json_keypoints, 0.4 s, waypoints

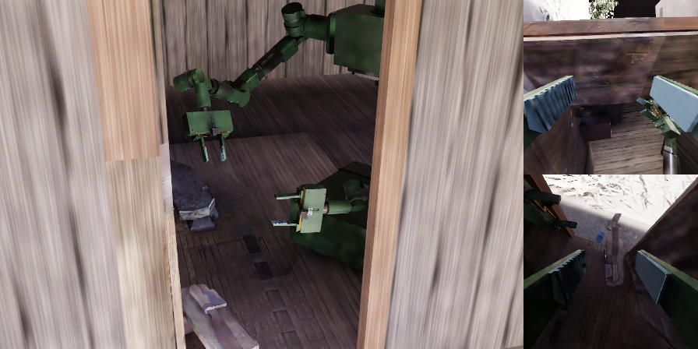R 783 -170 650, 33 53 -78, 92 -38 13, 58. L 737 53 515, 83 -54 12, -12 2 99, 86. Base. Camera 2145 1135 1512, -70 -57 -44, -63 78 0
{"right": {"points": [743.2, -233.6, 744.3, 747.0, -155.3, 645.5, 818.0, -184.9, 655.3]}, "left": {"points": [637.1, 118.4, 500.7, 730.4, 54.6, 567.1, 743.3, 52.0, 461.9]}, "base": [0.0, 0.0, 0.000]}

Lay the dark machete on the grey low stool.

{"right": {"points": [743.1, -233.7, 744.2, 747.1, -155.2, 645.6, 818.0, -184.9, 655.3]}, "left": {"points": [637.1, 118.7, 500.7, 730.5, 54.8, 567.1, 743.4, 52.3, 461.9]}, "base": [19.3, 4.6, -0.001]}
